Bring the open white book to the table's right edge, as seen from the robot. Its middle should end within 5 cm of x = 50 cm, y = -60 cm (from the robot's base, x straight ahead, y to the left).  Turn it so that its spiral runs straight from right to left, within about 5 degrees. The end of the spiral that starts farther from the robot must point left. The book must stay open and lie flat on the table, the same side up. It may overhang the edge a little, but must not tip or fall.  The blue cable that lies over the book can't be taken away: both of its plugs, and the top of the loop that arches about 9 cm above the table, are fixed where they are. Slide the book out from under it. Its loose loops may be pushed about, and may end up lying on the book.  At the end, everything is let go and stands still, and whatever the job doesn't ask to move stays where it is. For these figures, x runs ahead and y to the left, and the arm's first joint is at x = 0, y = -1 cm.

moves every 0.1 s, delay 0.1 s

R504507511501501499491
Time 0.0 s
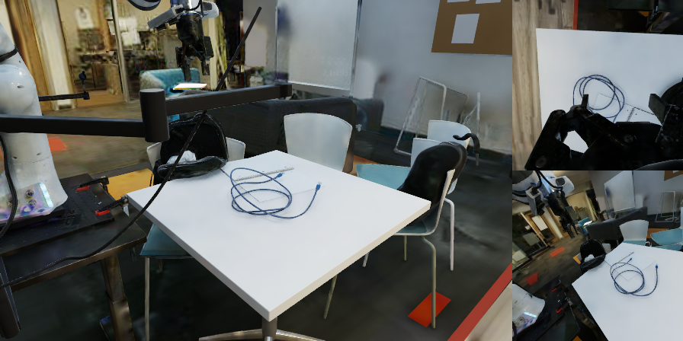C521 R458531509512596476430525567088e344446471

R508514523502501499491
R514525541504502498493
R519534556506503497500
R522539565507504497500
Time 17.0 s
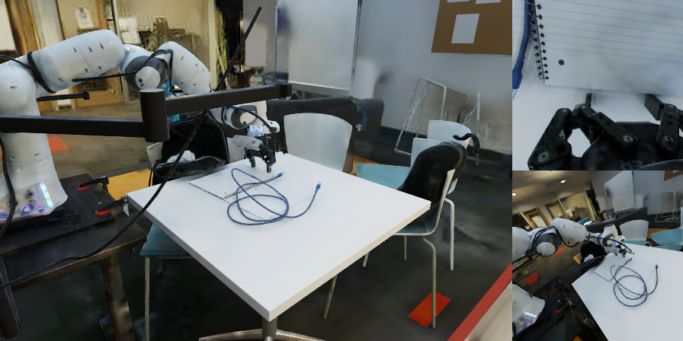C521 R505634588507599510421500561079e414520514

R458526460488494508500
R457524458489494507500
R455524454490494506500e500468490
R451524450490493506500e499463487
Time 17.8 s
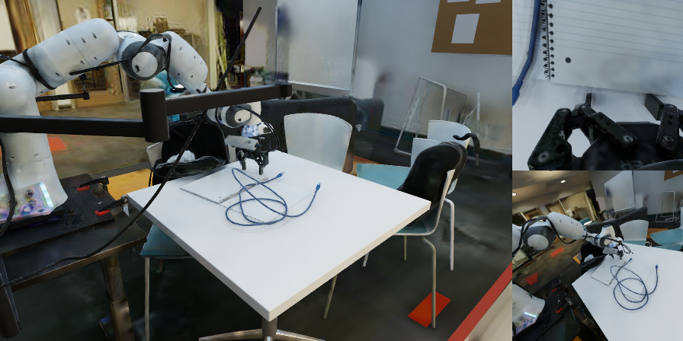C521 R496634581503600506414500551079e414510511

R457525454493492504500
R455525451493492504500e498473487
R451524447493491503500e497469484
R454526449492493504500e498475487
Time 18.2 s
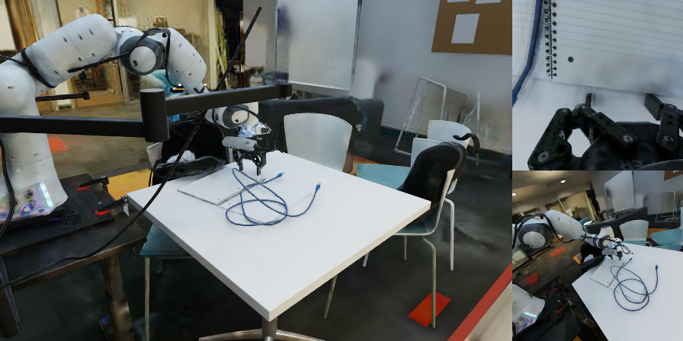C521 R494634580503600506412500548079e414507510

R454523448492493504500e497472486
R452528444491493504500e498473486
R452529442490494504500e498473486
R458525447491497504500
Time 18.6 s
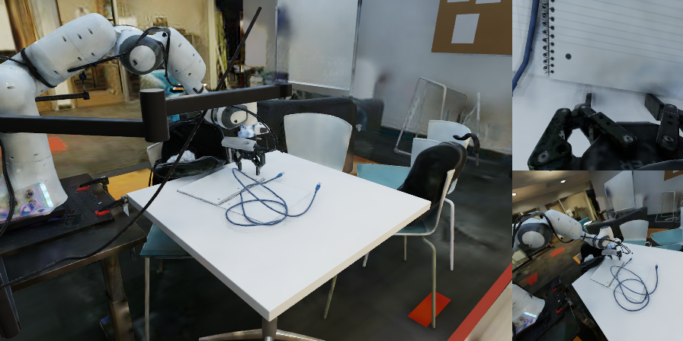C521 R491634579504600507410500544079e414506509

R462527451492496504500
R464528455492495503500
R463528454493493503500e499487491
R459528451493492503500
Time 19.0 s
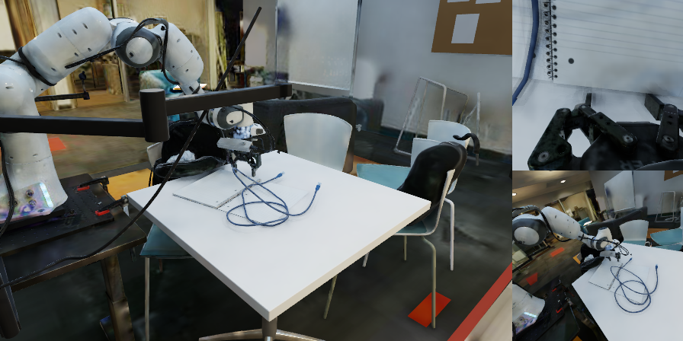C521 R488634576503600506409500542079e413501508

R458528448492492504500
R457527448492492504500
R457526449492492504500
R456526447493491503500e498483487
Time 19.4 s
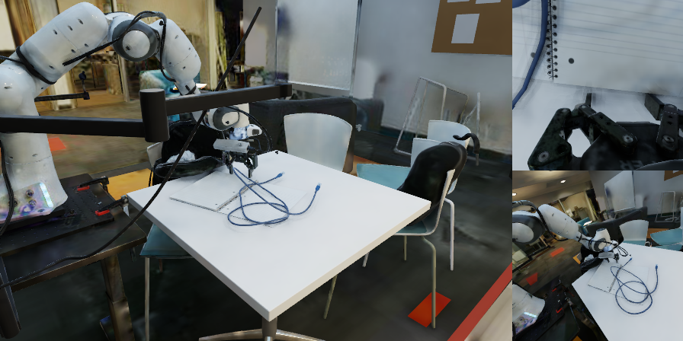C521 R485634572503600506407501538079e413498506

R456524446492492503500
R455523445492492504500
R454523445492492504500e497482486
R455522445492493504500
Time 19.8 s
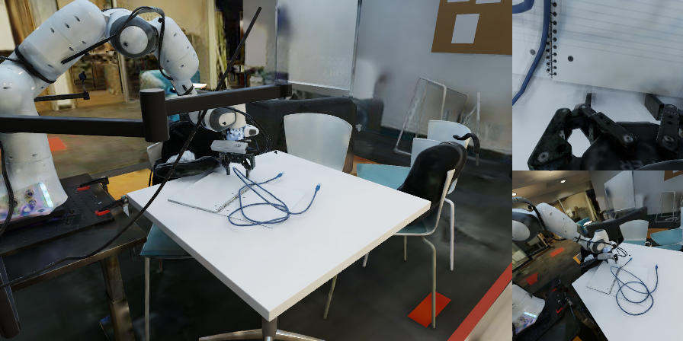C521 R483634570504600507406501533079e412495504

R455523443491494504500e496482487
R456524442491495504500e497483487
R457522442491494504500e496483487
R458522444491495504500
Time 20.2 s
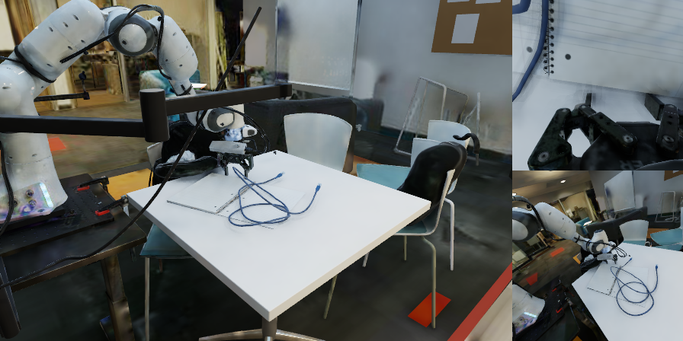C521 R480634568504600507404502529079e412494503

R459523445492494504500
R462524450493494504500
R461523448493493503500e498488489
R458523444493492503500
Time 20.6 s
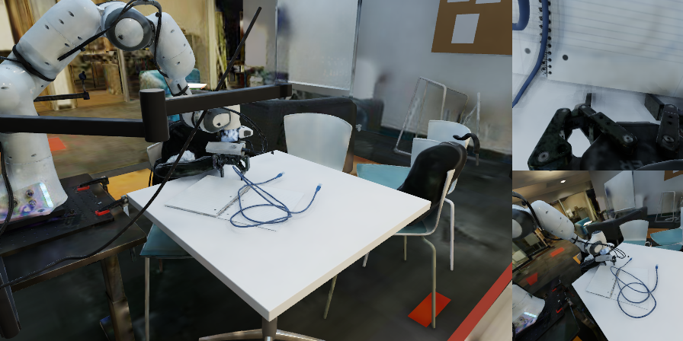C521 R476634564504600506403502525079e411491501

R458523443493492504500
R460523446493493504500e498489488
R457522442493493504500
R458522443493493504500
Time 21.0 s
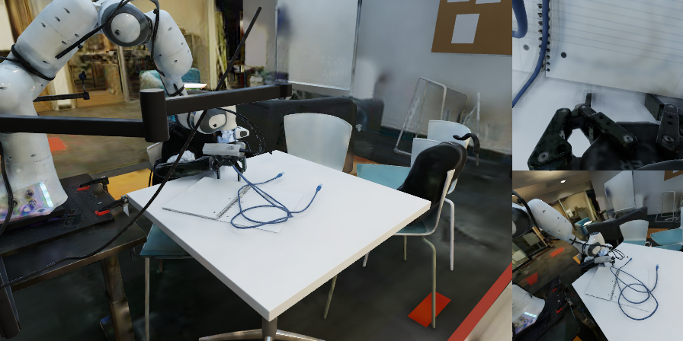C521 R473634560504600505402503521079e410488500

R462524448494493504500
R464525451494492504500
R465524452494492504500
R463526448494491504500e500495490
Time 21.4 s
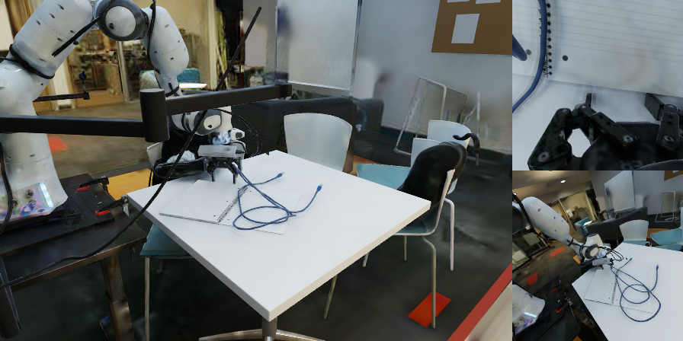C521 R470634555503600505401503516079e409485497

R462525444494491504500
R462525444494492504500
R464527445494492504500e501497489
R463528442494492504500
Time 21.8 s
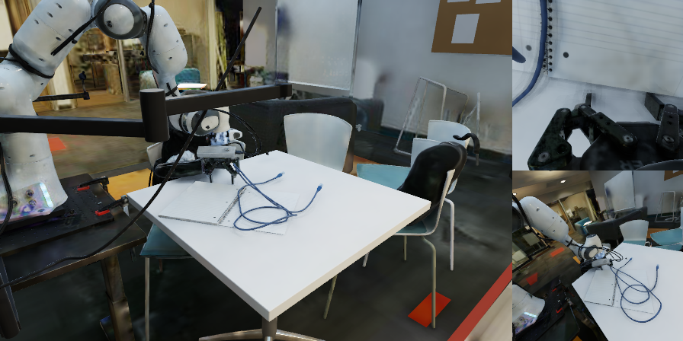C521 R468634553504600505401503511079e409484496

R463528441493493504500e501497488
R465527443493495504500
R464531440492495504500e502499490
R466532440492496504500
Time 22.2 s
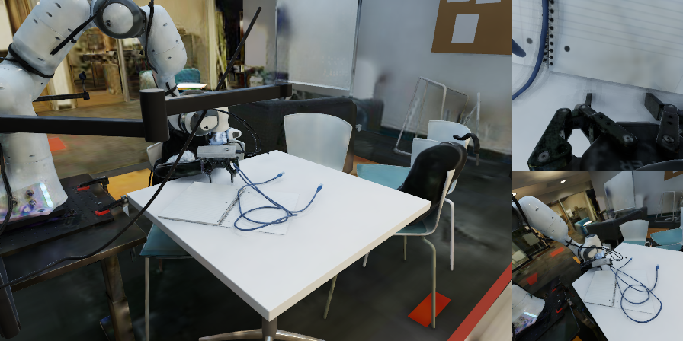C521 R467633553504600507400503508079e409484496

R465528439492495504500e502498489
R466527440492496504500e502498489
R465532437491496505500e503500490
R467532438491497504500
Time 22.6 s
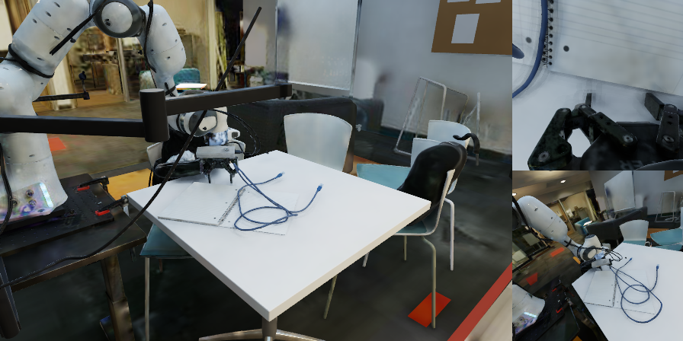C521 R466633553504600507400504506079e409483495

R469530442491498505500e503502492
R468527442491498505500e502499492
R467527439491497504500
R468527441491498505500e501499491
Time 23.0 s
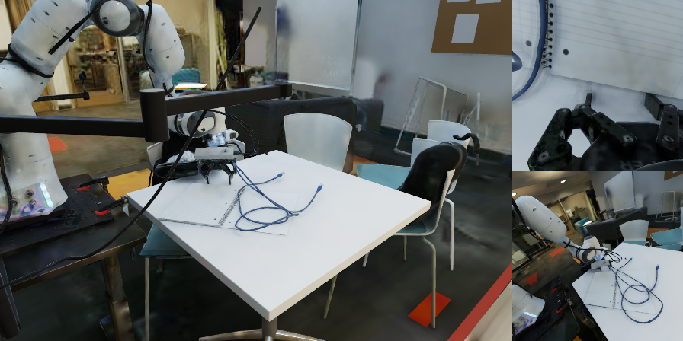C521 R465634551504600507400504504079e409482494

R467528438491496505500e502498489
R467529438491497505500e503500490
R469528441492498504500
R468529439491498505500e502500491
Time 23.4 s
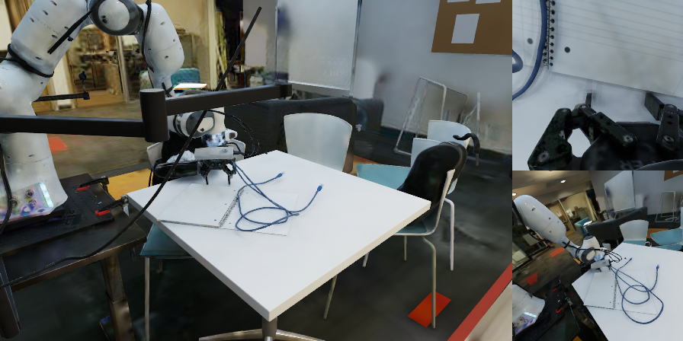C521 R464634550504600507400504501079e408482493

R470529441491499505500e503501491
R469527442491499505500e502500491
R469525438491498505500
R467529434490498505500e502499489
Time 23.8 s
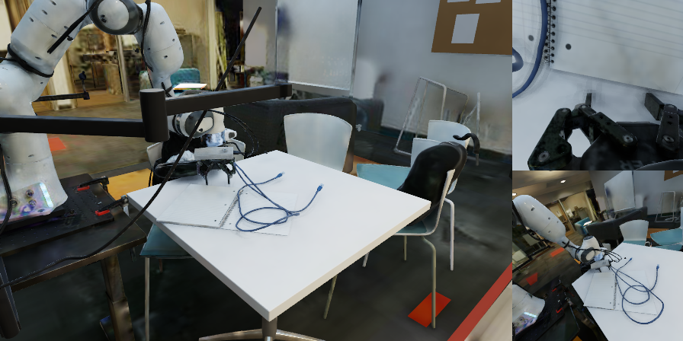C521 R464633550504600508400504500079e408481493

R469529436491499505500e503500489
R500500500500500500500
R500500500
R501501504
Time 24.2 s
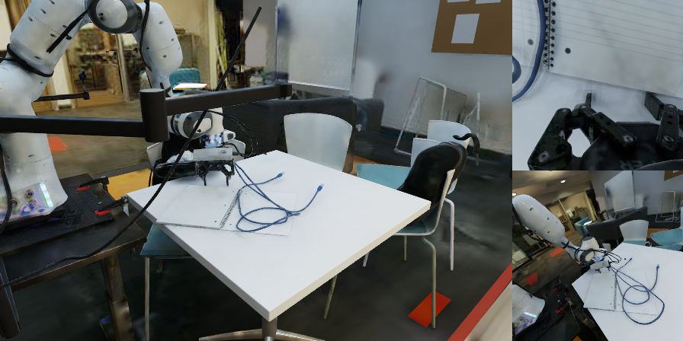C521 R463633548504600508400504499079e408481493

R500503500
R501503499
R501502499
R501502498
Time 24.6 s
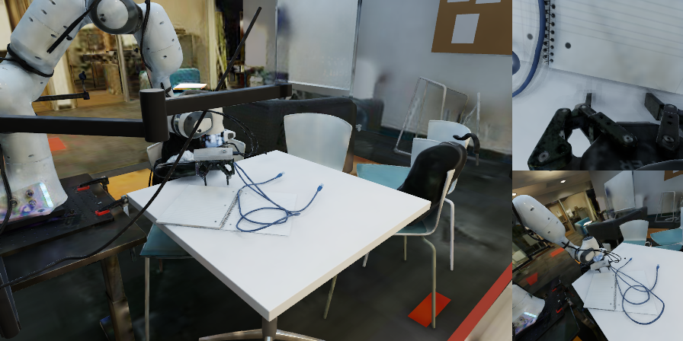C521 R463634549504600508400504499079e408481493

R501501498
R500501498
R500501498
R497502491497501501500
R495504484496501502500
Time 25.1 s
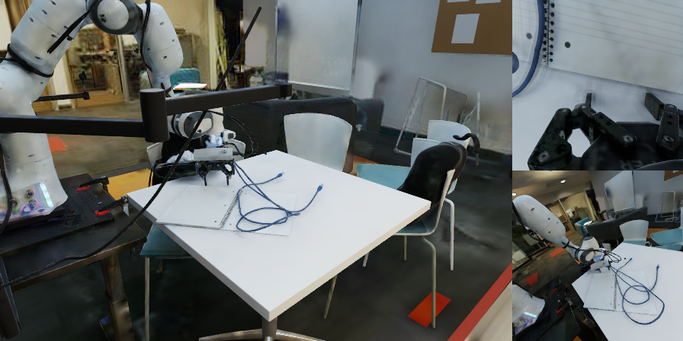C521 R463634549504600508400504499079e408481493

R492505477494501504500
R488506471493501505500
R484506467492502504500
R480506464492502503500
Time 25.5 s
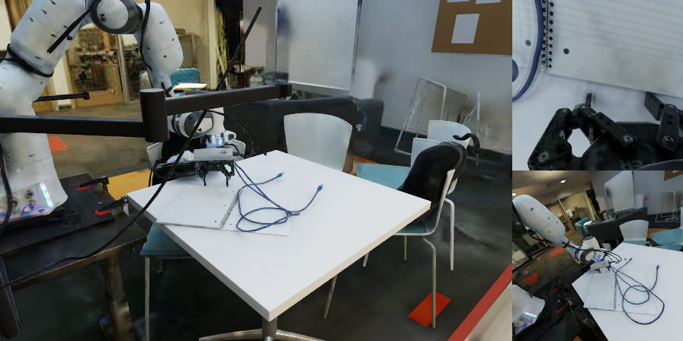C521 R463634547502600505400502500079e408481493

R475508460493502503500
R471508456494502502500
R471508456495503502500
R472505457496503502500
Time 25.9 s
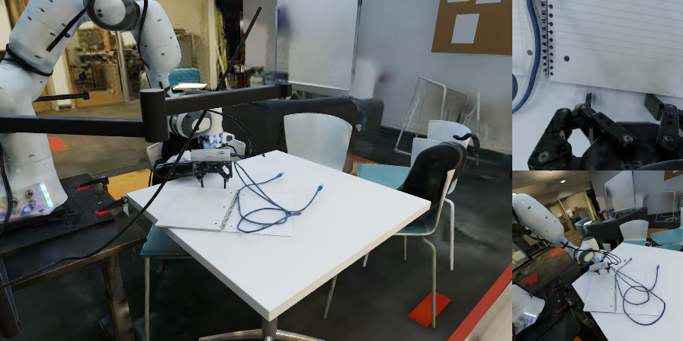C521 R460634541501600502400501501079e406479493

R474502460497501502500
R475503462
R478503464498498501500
R480504464498495501500
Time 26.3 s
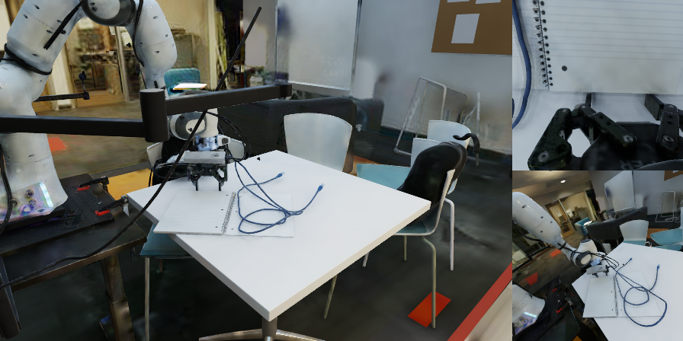C521 R456634534500600500400500503079e405477491

R481502465499493501500
R482501465499493501500
R483497466499493500500
R484498466499492500500
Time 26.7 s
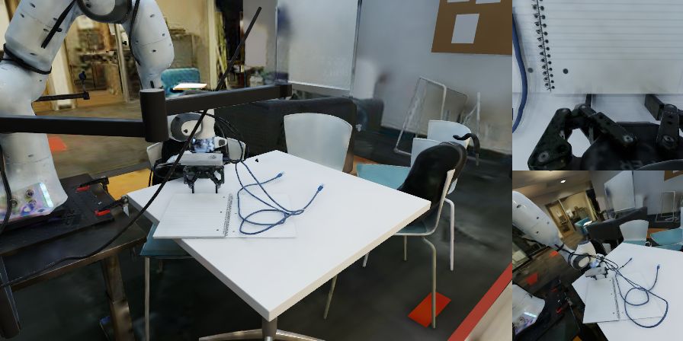C521 R454634529500600500400500499079e404475489

R485496468499492500500
R487495469500493500500
R488494470500493500500
R489494470500493500500
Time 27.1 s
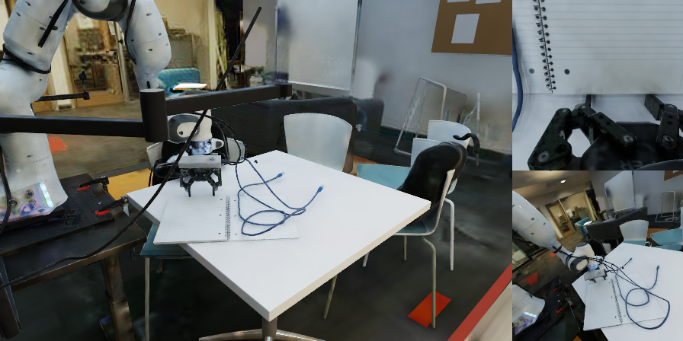C521 R452634523500600499400500492079e404474486

R490494471500493500500
R491494473500494500500
R492496474500494500500
R493496475500494499500
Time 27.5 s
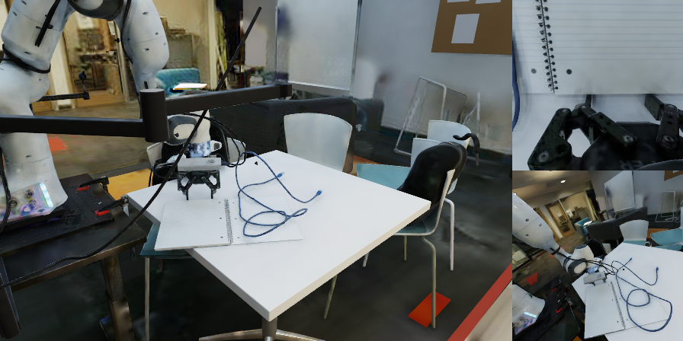C521 R452634517499600499401499487079e403473483

R493494476501494500500
R493496475501494500500
R494497475503493500500
R495496475504493500500
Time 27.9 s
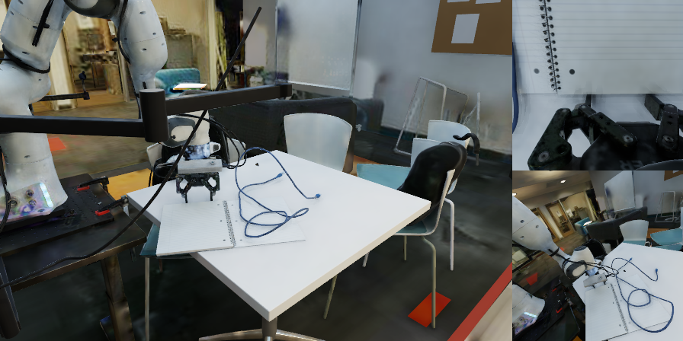C521 R452634512499600500402499482079e403473479

R496497476505494501500
R497497477506494501500
R499497479506494501500
R500499481506495501500
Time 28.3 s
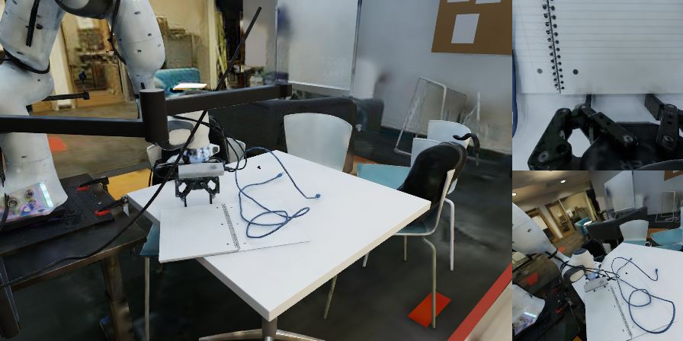C521 R452634505498600504403499476079e404473472

R501499482506495501500
R501500483507495502500
R502499483507495502500
R504499482506494502500
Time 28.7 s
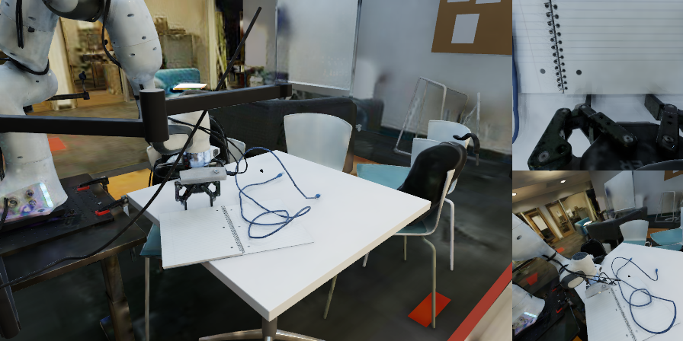C521 R453634501497600509404500472079e404474464

R505500482506494502500
R505500482506495502500
R505501482506495502500
R505500482506495503500
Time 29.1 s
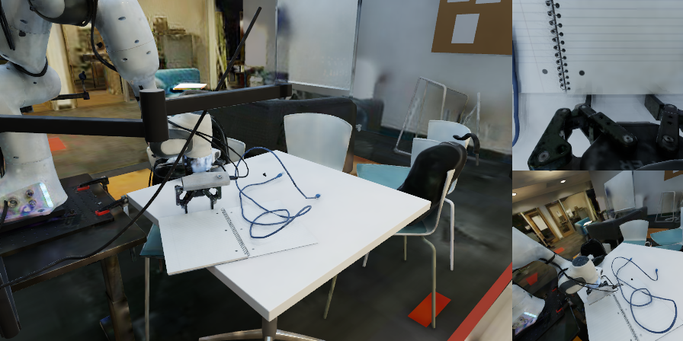C521 R454634495495599515406500466079e403475455

R505501481506495503500
R506502480506495503500
R506504480505495502500
R506505479504495502500
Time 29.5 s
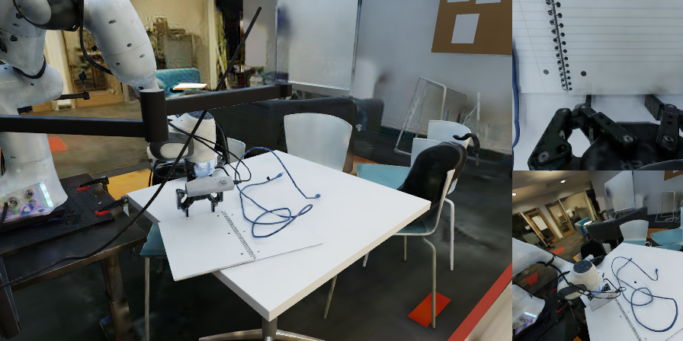C521 R456634490492598519408500461079e402477448

R506502479503495502500
R506503478502495501500
R507505477502496501500
R507507477501496501500
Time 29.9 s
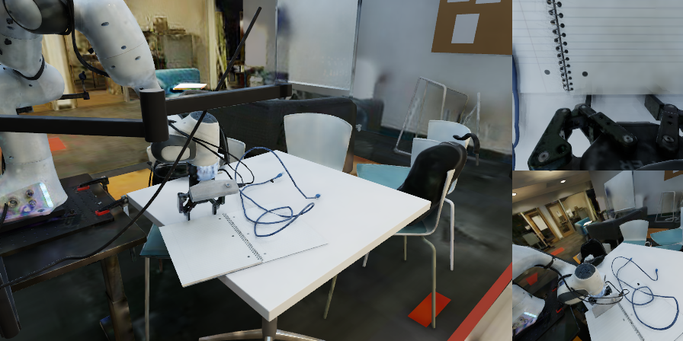C521 R457634486490598520410500457079e401478444

R507508477501496501500
R507509476501496501500
R507509475501496501500
R507509474501496501500
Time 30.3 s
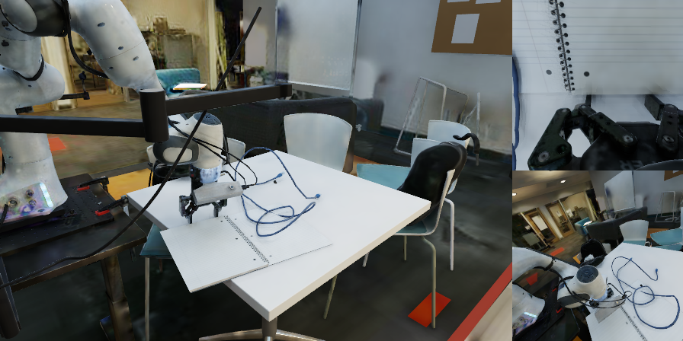C521 R459634482489597520412500453079e400479442

R508510473501496501500
R508507473501496501500
R507505473501496501500e498509485
R510505468500495501500
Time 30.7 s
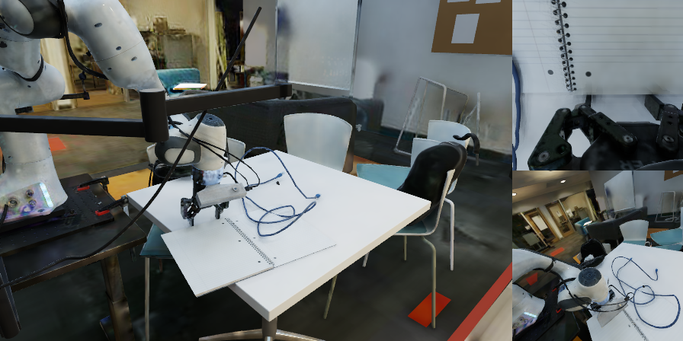C521 R461634478488597520413500450079e400480440

R510507469500496501500
R510507469500495501500e499513483
R512508465500495501500e499514482
R511508467501496500500
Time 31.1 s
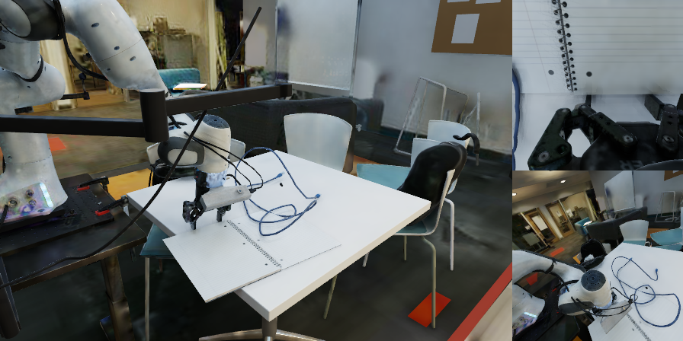C521 R463634474487597520415499447079e400481438

R511510465500495500500e500516481
R513510461500495500500
R512512464500496500500
R510513469500496500500
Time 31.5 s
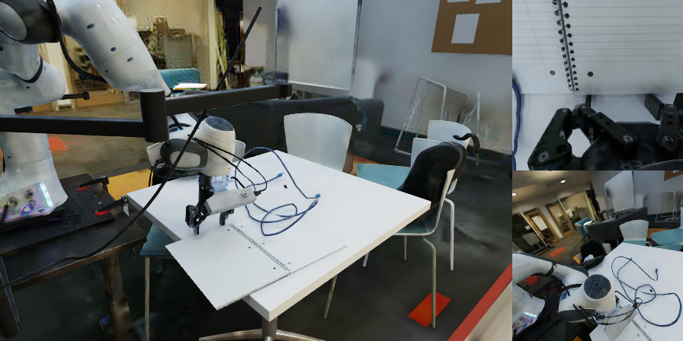C521 R466634467486597519418500443079e400483436

R510514472500496500500
R510515473500496500500
R511516470500496500500e504520486
R513517466500495500500
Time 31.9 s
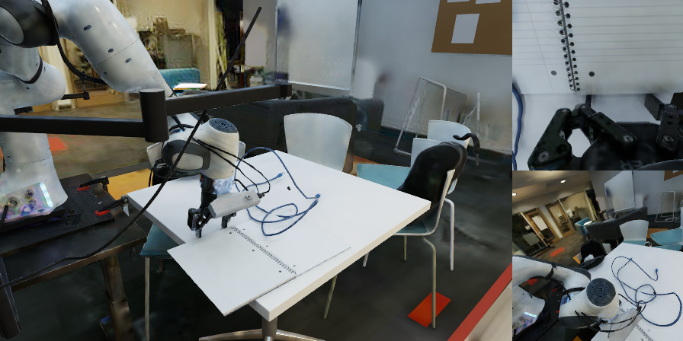C521 R468634464486597519419500441079e400484435

R513516464499496500500e504521484
R515513460499495500500e503521483
R518512457499494500500
R515514461500496500500
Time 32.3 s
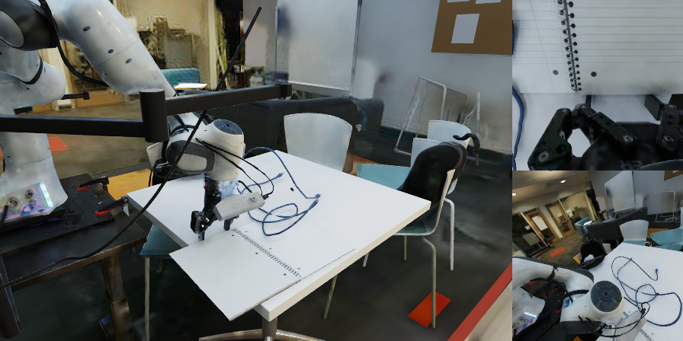C521 R470634460485597519421500438079e400485434

R512514468500497500500
R510515473499497500500
R508512478
R507512479
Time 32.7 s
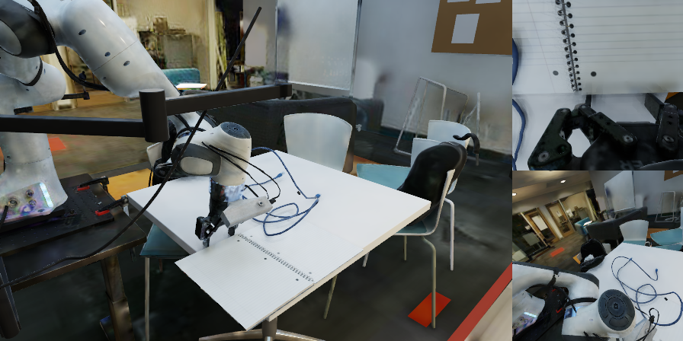C521 R474634454484597519423500436079e400488432

R507510478499498500500e502513492
R508508477
R508508477
R507509479499498500500
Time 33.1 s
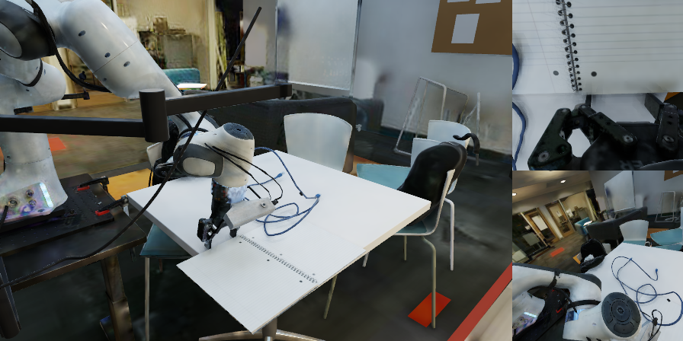C521 R475634452484597519424500435079e401489431

R505510481
R504510483
R502507486
R501505487
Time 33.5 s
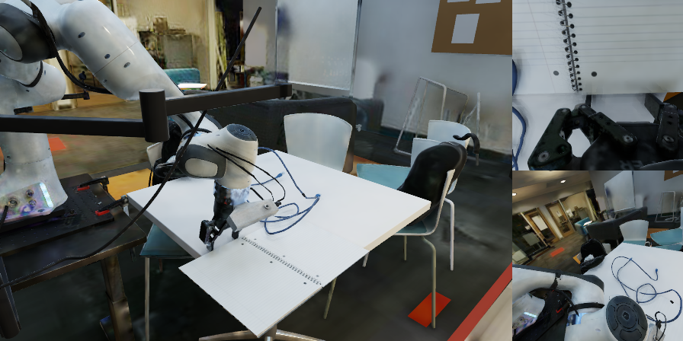C521 R477634450483597519425500434079e401490431

R500506488
R500500500500500500500
hold
hold
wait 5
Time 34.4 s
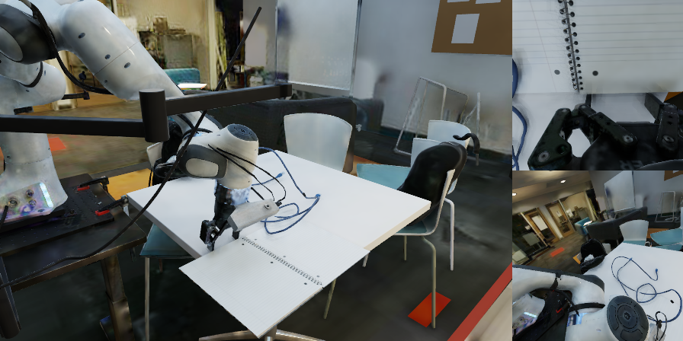C521 R477634450483597519425500434079e401490430

R500500498
R500500498
R500500498
hold
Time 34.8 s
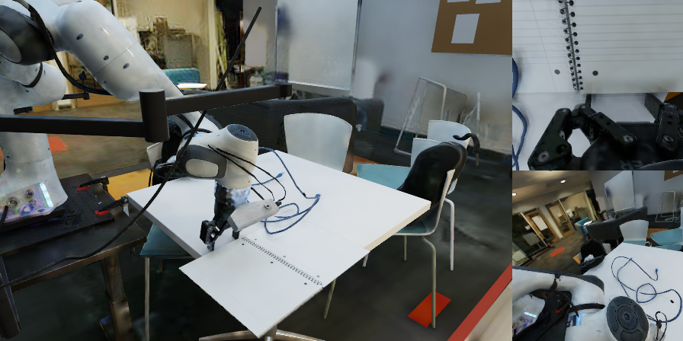C521 R477633450484597519425500434079e401490430

hold
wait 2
R498492501
R496483503
R495481493498508500500
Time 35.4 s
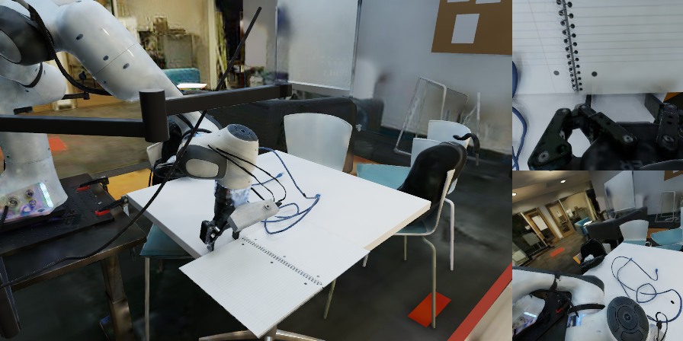C521 R477633450483597519425500434079e400490430

R493481481496517500500
R489482463494529500500
R487484451493538500500
R486486443491543499500
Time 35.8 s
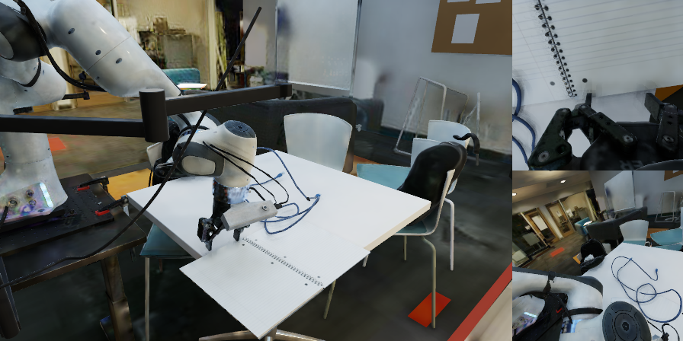C521 R477630444486597518414497449079e398488428

R485488442491546499500
R486488443490547499500
R487488445490548499500
R488488445490548499500
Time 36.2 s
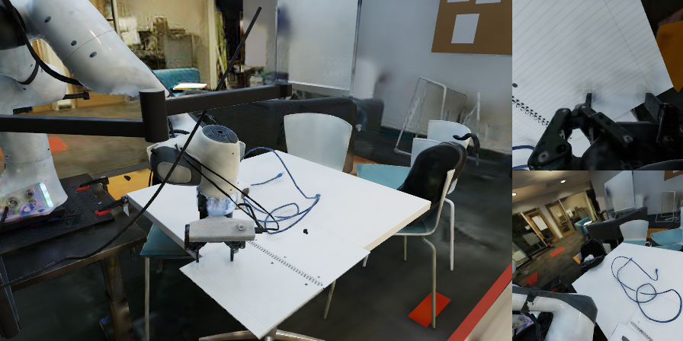C521 R474630425492599515401493492079e394485427

R488489445490548498500
R489491444489548498500
R490492444489548499500
R493497451490543499500
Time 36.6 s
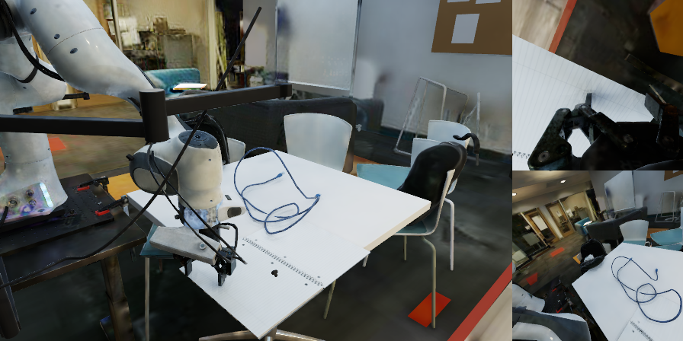C521 R470630407497600508409494540079e393483427

R497501456491539498500
R503507471493526498500
R508514483495515498500
R511515494497508497500
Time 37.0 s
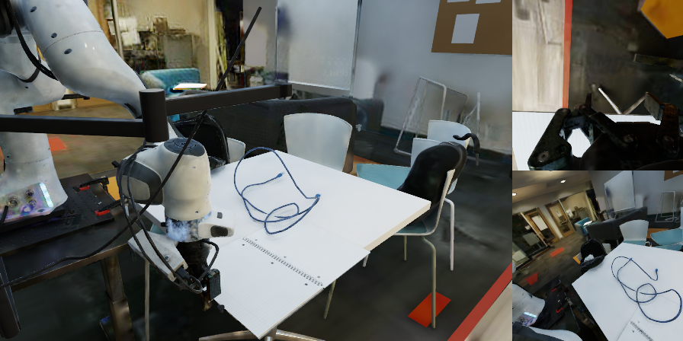C521 R467632395497600501428497569079e394484428

R513515498498504497500
R511509498499503497500
R509503496499502497500
R508498494498502497500
